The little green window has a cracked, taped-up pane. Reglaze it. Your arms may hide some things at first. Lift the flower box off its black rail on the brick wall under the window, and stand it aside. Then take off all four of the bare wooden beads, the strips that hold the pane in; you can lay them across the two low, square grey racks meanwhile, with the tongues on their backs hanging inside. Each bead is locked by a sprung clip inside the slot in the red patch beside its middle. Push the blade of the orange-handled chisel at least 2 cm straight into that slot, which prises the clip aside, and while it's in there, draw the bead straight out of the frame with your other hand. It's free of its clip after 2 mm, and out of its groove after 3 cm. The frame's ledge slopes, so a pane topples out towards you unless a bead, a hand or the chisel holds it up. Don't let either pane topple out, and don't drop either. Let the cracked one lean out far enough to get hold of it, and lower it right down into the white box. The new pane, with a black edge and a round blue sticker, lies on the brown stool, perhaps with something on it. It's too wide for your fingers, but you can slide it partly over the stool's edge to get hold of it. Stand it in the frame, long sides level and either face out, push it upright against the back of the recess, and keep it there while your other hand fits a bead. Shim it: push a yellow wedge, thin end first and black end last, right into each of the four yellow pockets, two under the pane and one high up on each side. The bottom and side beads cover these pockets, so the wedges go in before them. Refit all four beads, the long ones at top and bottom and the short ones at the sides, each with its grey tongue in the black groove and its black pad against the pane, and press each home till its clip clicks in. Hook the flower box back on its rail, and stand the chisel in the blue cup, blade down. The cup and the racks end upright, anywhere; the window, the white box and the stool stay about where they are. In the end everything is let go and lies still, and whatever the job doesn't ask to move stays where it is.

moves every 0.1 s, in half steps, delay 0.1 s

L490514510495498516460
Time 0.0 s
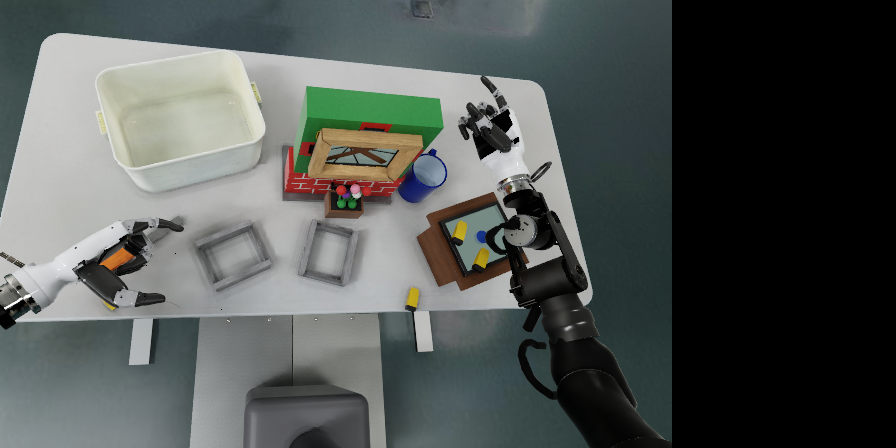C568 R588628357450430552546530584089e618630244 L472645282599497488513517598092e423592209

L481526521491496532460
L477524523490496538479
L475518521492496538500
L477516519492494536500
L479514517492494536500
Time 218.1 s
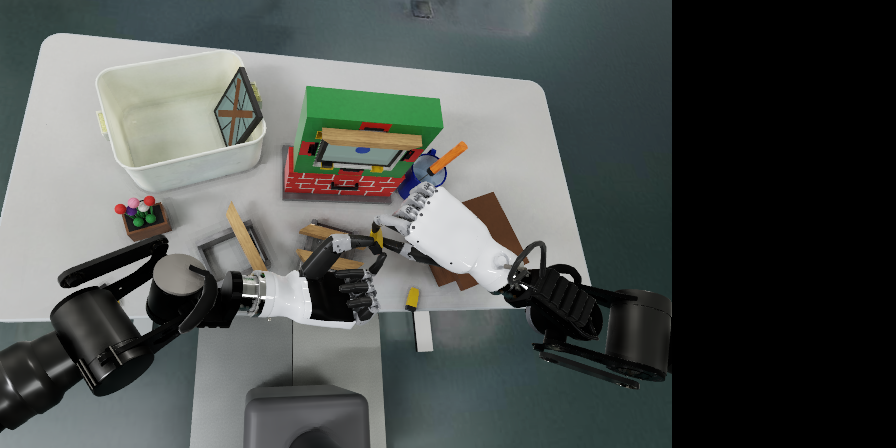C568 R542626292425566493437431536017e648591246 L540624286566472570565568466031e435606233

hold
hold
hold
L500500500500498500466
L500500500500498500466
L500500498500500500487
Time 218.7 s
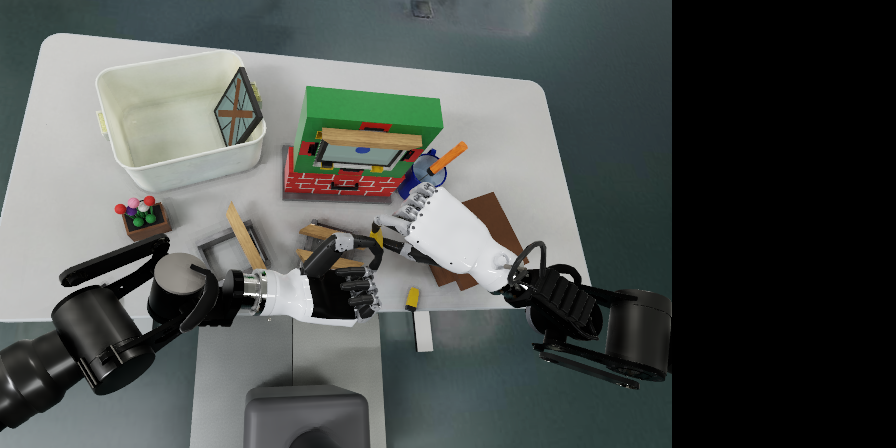C568 R542626291425566493437431536017e648591246 L540624287565472570565568467016e435606233

L500498498500500500487
L500498498500500500487
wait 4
R500500502500500500525
R500500502500500500525
R500500502500500500517
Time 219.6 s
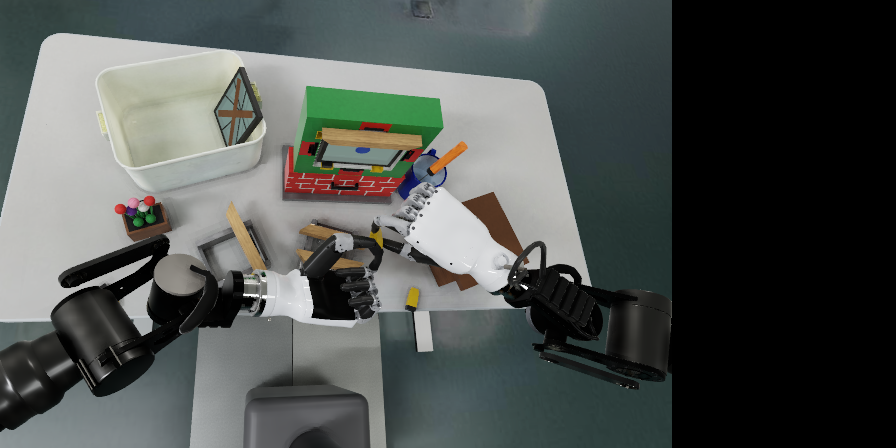C568 R542626292425566493437431536024e648591246 L540623286565472570565568467016e435606233

R498500498500500500505 L498502504
L498502504
hold
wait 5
R512490503
R524480503
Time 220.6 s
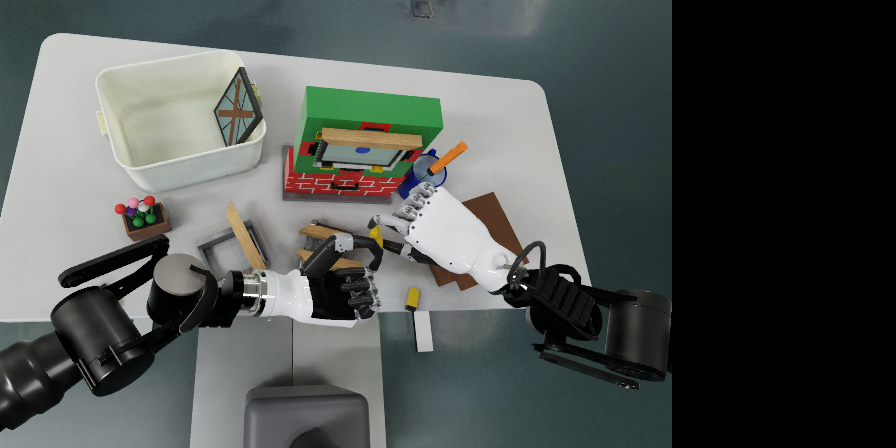C568 R542625291425566493437432536032e648591246 L540623286565472570565568467016e435606233

R530472505 L487504515507498514490
R530472505 L475506533515496529490
R520482505 L468504545520494535490
R508494504 L468502547520494535490
L468502545518494535490
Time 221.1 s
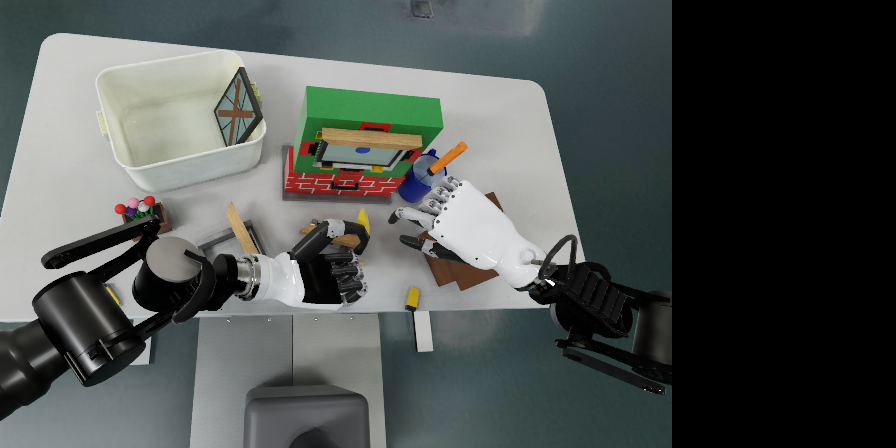C568 R548621292425566493437432536032e651587242 L536625293568478570551583476016e434600235

L470502545519494533490
L470502545521496533490e501448518
L468502543520496535490e503444520
L468488551523494533490
L472496545519494531490
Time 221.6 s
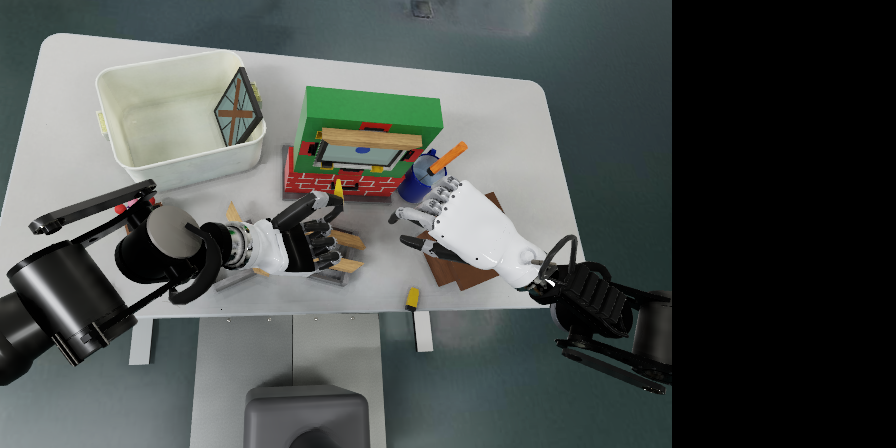C568 R548621292425566493436432536032e651587242 L528627304571488570524597493016e434590239

L483498527511496521490
L489498520509498516490e507466512
L489502522511498517490e509460514
L489486528513498515490
L491490522509498512490
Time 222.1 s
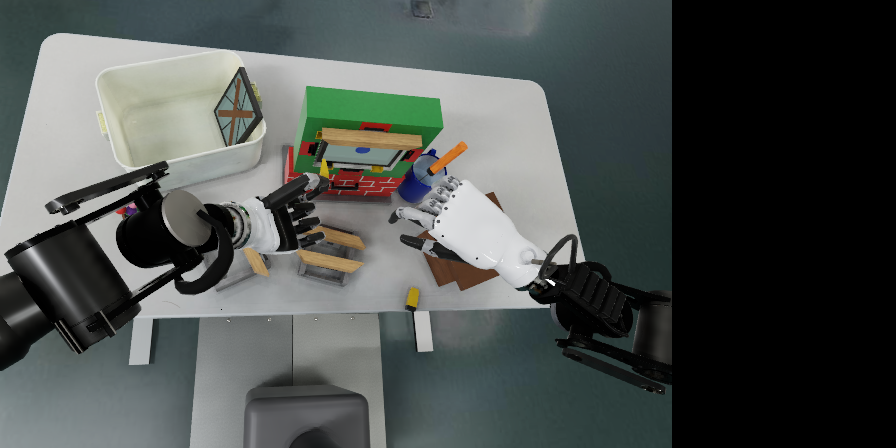C568 R548621292425566493437431536032e651587242 L523628310570494571505600504016e436583242

L495498516506498508490
L499500512e510478508
Re502510496 L500502510e510474508
Re502510496 L503488516
R500504498 L501494514
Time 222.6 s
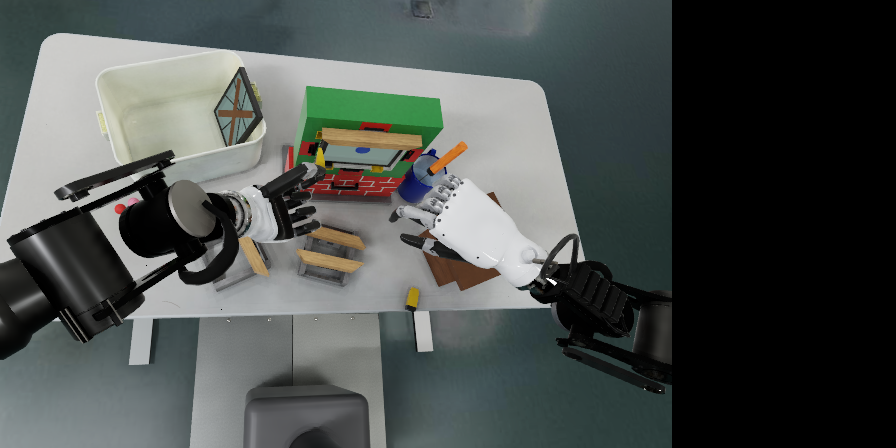C568 R548620292425566493437431536033e652588242 L522628314570495572500600507016e438578244

L502500510
L502500506
Le506482504
Le504482502
L502490504
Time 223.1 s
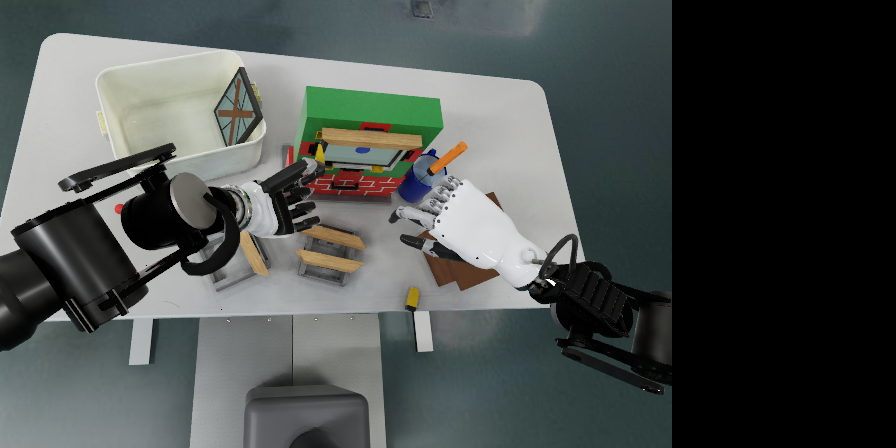C568 R548621292425566493437431536033e652588242 L522629316570496572500600506016e439577245

hold
hold
hold
hold
hold
